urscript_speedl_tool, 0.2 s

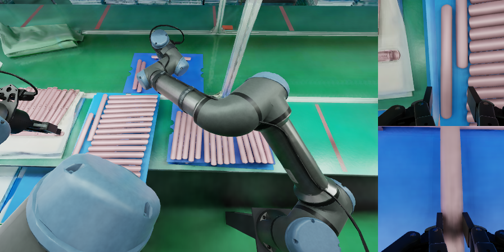R -120 675 735, 2 92 40, 100 0 -3, 25. L -526 522 254, 3 98 21, 100 -1 -9, 44. Camera 733, -1 89 46, 100 1 0

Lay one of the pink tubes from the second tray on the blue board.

speedl(in_tool([-0.022, 0.002, 0.045, 0.00, 0.01, 0.01]), a=5) # right
rq_move(255) # right
speedl(in_tool([-0.016, -0.017, 0.019, 0.04, 0.00, 0.02]), a=5) # left
rq_move(127) # left
